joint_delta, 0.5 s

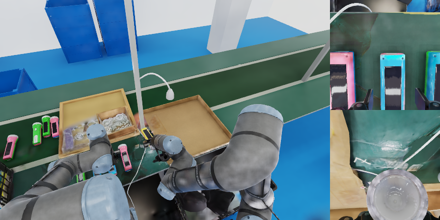R joints -32 -110 -130 11 72 -153, 493 73 105, 59 37 -72, -44 89 10, 44. L joints -71 -83 -140 -43 91 -183, 374 295 66, 6 3 -100, -36 93 1, 60. Camera -98 24 962, 70 -4 -72, -4 -100 1

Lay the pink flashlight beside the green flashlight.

R551552393666586326459
